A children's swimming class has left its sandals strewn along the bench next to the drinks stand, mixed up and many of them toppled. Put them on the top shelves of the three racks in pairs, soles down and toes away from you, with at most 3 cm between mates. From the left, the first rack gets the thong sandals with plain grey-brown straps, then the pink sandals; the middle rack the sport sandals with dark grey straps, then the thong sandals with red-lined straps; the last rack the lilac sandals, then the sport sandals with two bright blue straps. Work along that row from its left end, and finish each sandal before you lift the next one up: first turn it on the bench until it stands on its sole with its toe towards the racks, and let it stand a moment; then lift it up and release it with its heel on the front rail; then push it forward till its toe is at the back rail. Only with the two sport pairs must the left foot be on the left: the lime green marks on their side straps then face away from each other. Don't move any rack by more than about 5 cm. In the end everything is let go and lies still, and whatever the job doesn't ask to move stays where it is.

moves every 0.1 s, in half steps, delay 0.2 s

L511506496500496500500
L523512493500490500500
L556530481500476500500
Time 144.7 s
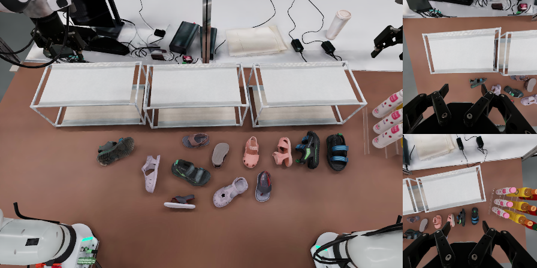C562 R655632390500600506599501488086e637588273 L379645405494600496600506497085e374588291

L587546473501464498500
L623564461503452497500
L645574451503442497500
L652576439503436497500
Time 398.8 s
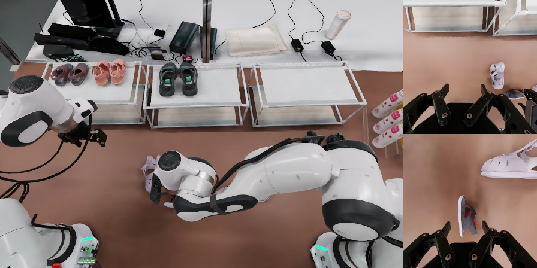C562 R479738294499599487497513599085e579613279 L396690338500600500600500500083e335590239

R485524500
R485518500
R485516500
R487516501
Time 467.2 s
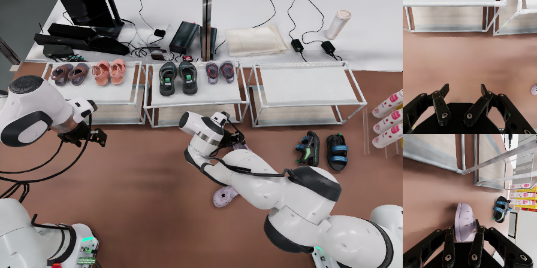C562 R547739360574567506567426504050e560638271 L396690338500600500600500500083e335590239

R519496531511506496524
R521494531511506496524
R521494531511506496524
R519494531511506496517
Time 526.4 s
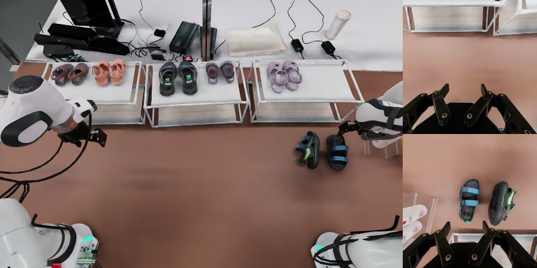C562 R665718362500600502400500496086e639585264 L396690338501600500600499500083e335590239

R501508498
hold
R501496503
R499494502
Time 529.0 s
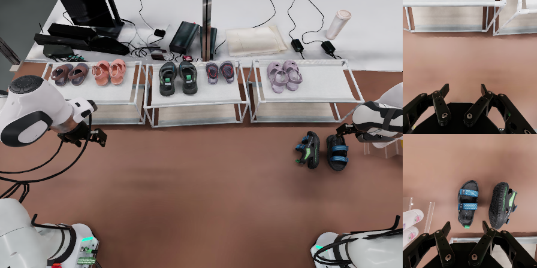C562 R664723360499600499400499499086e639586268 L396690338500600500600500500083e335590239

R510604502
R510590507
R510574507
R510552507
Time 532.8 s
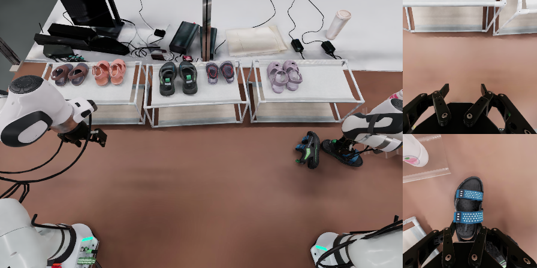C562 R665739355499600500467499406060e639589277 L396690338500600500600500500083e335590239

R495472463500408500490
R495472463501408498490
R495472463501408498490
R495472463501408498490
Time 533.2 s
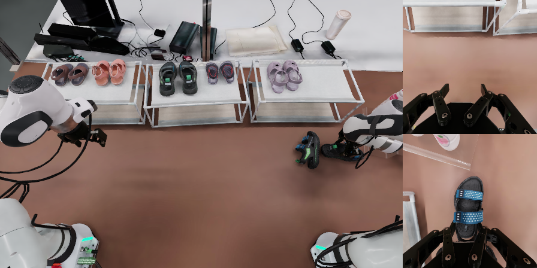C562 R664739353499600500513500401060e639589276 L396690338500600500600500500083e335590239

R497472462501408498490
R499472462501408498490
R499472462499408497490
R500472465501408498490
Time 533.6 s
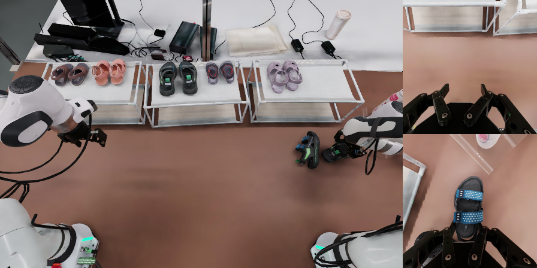C562 R663739350498600499556501417060e639588274 L396690338500600500600500500083e335590239

R498474464501408498490
R498472464501408498490
R498474464502410496490
R498474466502412496490
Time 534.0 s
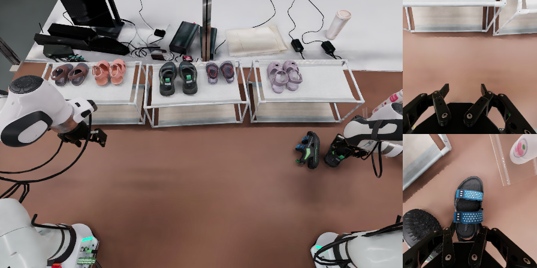C562 R663739347498600499588501452060e639588273 L396690338500600500600500500083e335590239

R499480469502426496490
R499484473502438496490
R499492478502460496490
R497502481502474496490
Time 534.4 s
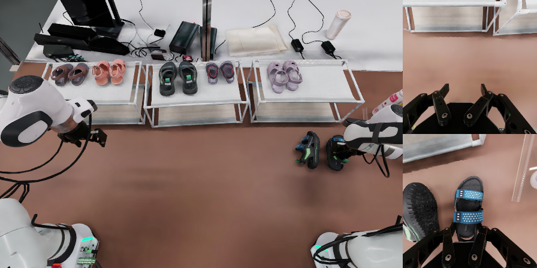C562 R663739344498600498599502489060e639587271 L396690338500600500600500500083e335590239

R496504485502484496490
R495506487502488496490
R493506486502490496490
R493506486502492496490
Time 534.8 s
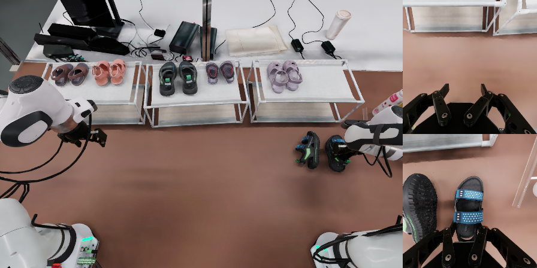C562 R664739344498600499600502496060e640587271 L396690338500600500600500500083e335590239

R494504489502492496526
R494504489502492496526
R494504489502492496526
R495504487502492496519
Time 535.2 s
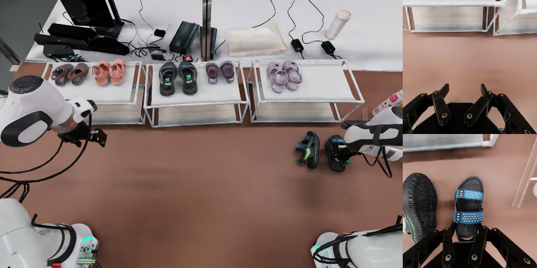C562 R664739344498600499600502497066e639587271 L396690338500600500600500500083e335590239

R499502488499494497505
R504498491
R507496494
R508494497
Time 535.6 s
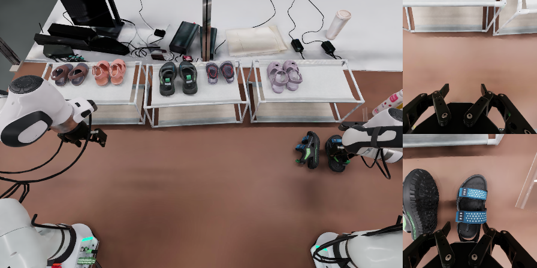C562 R662740342499600499600501500085e639587271 L396690338500600500600500500083e335590239

R503494499
R498494499
R496494500
R496494500
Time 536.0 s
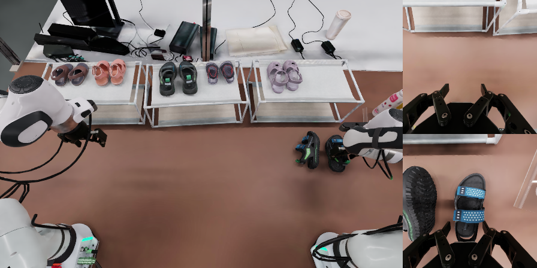C562 R663740342500600499600500501085e640587270 L396690338500600500600500500083e335590239

R497494501
R498494499
R498494499
R498496499
R497498497
R497500497
R498500495
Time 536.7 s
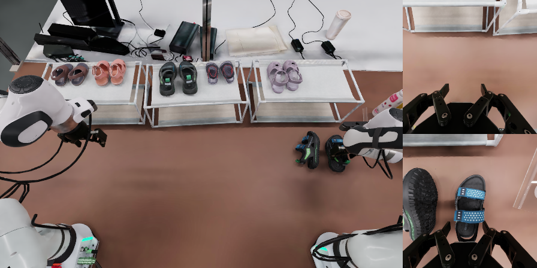C562 R663739343500600499600500501085e640587270 L396690338500600500600500500083e335590239

R497500497
hold
hold
hold
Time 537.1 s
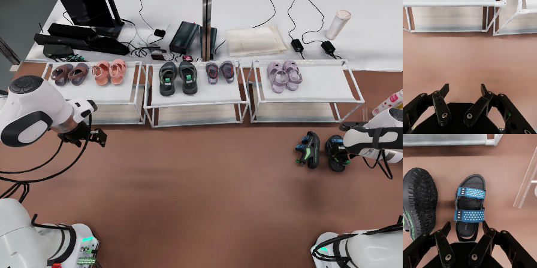C562 R663740342500600499600500500085e640587270 L396690338500600500600500500083e335590239

hold
hold
R500502500500504500500
R500502500500506500500
R503506499501512498500
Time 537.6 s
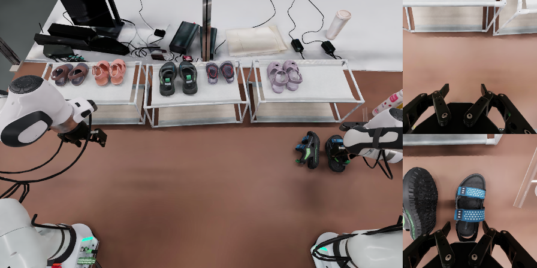C562 R663739342500600499600500500085e640587270 L396690338500600500600500500083e335590239

R504508500503516499500
R504510500503516499500
R506510501503514499500
R507508503503510499500
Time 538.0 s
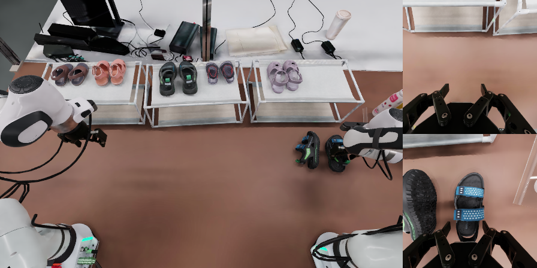C562 R663740341500600498600500493085e640587270 L396690338500600500600500500083e335590239

R507508503503506499500
R506508505503502499460
R506508505503502499460
R506508505503502499460
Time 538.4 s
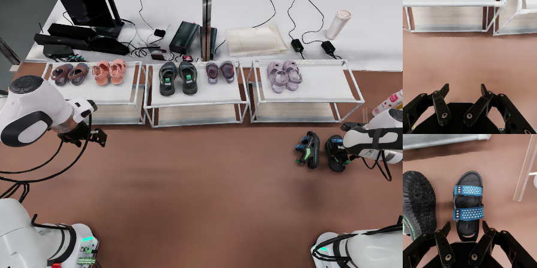C562 R663740341500600498599500490085e640587270 L396690338500600500600500500083e335590239

R506508505503502499460
R506508505503500499460
R506508505503502499460
R507508503502502501460
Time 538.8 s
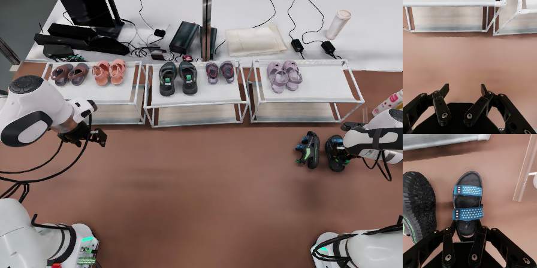C562 R663740341500600498599500490059e640587270 L396690338500600500600500500083e335590239

R507508503
R507508503
R507508503
R507508503
R507502503
R507494503
R506470505
R506446507
R502402514
R495360520
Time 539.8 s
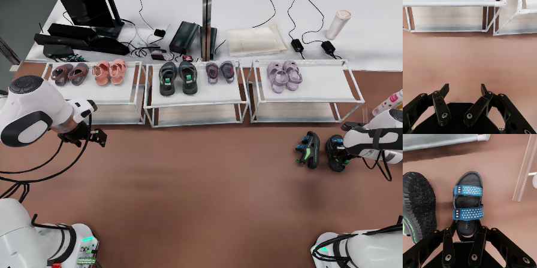C562 R663739342500600499599500489058e639586267 L396690338500600500600500500083e335590239

R489324530500498500490
R487302534
R486296536
R486300536500496500490
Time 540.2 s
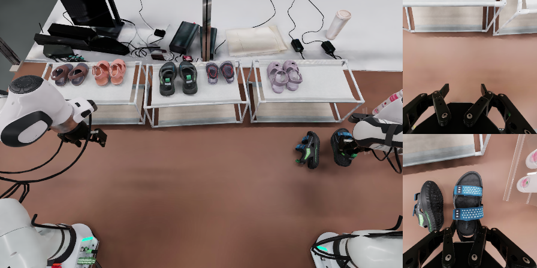C562 R663719345499600499599500488058e638584255 L396690338500600500600500500083e335590239

R482324551
R478346565498494499490
R466386595496494498490
R455416620495492498490
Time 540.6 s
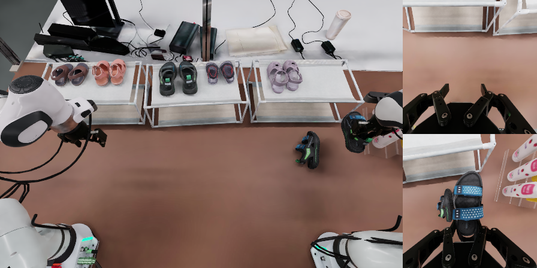C562 R661692350499600501599501489058e637583244 L396690338500600500600500500083e335590239

R444454650492492499490
R436482677489492500490
R431504693488492503490
R427514702487490505490
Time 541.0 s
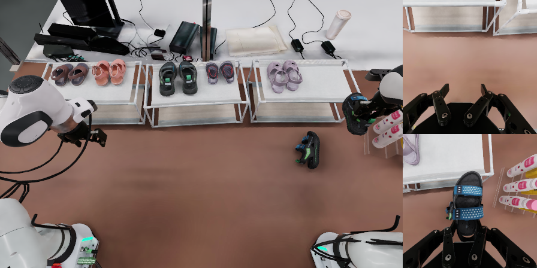C562 R655679366502600502600498493058e636584252 L396690338500600500600500500083e335590239

R428520691489492506490
R430520681490492509490
R435522655491494509490
R442522634491494509490
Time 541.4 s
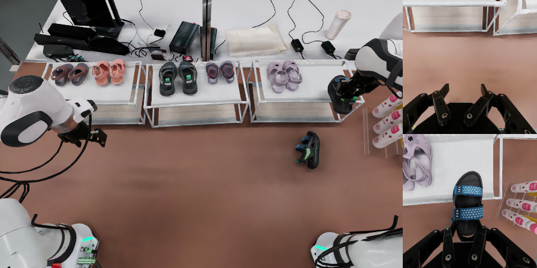C562 R647681391504600499600496497058e635589275 L396690338500600500600500500083e335590239

R451522605493496510490
R457524582493496510490
R465520559495498511490
R468514543496498509490
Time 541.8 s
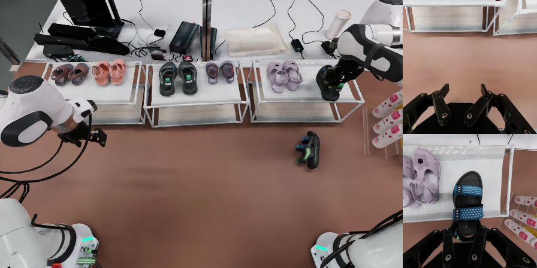C562 R642685406504600497600496499058e633597291 L396690338500600500600500500083e335590239

R472508529496498509490
R471504520495500511490
R474504515495500511490
R475506513497500512490
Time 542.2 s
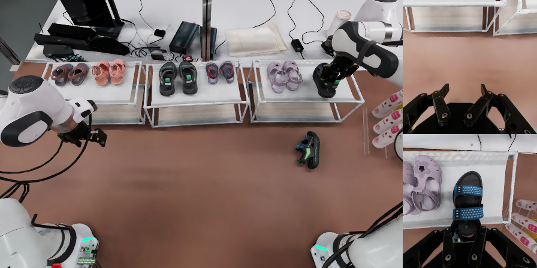C562 R641686410504600496600495500058e633600295 L396690338500600500600500500083e335590239

R475508513497498512490
R475508513497498512490
R481508513497498507490
R490504513498498505490
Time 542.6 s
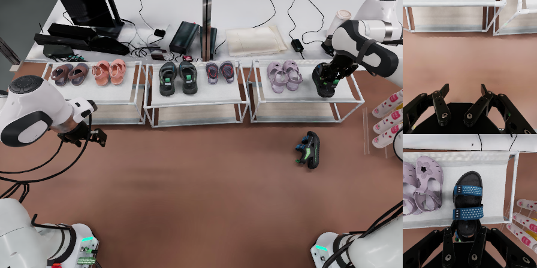C562 R639686410502600496600498499058e633601296 L396690338500600500600500500083e335590239

R496502509
R502498505
R504496500
R503494497
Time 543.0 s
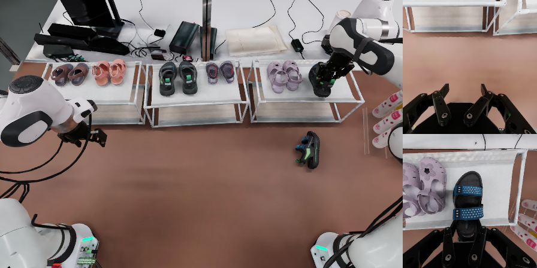C562 R637687412500600494600500499058e633602298 L396690338500600500600500500083e335590239

R502496496
R498498495
R498500495
R498500495
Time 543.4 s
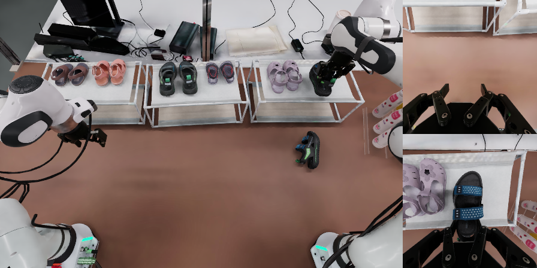C562 R638687412500600495600500500058e633603299 L396690338500600500600500500083e335590239

R501500494
R501500494
R501500494
R501500494
R501500494
R501500494
R500498496
R502498496
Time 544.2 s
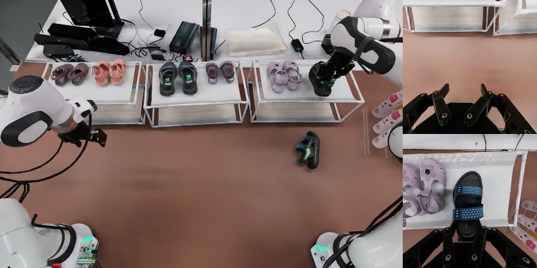C562 R638687412500600494600500500058e633603299 L396690338500600500600500500083e335590239

R501496498
hold
hold
hold
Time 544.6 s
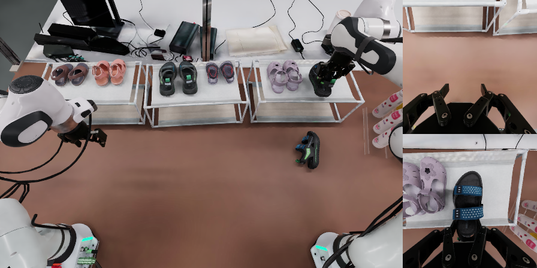C562 R638686411500600494600500500058e633602298 L396690338500600500600500500083e335590239

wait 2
R501506503
R500508500
R500516500
R501524498503502499490
R500528500
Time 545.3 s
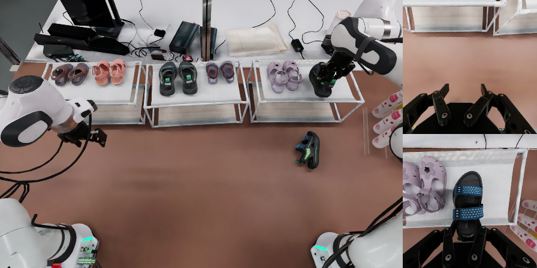C562 R638687411500600494600500500058e633602298 L396690338500600500600500500083e335590239

R500530500
R500522500
R499514502
R498506504
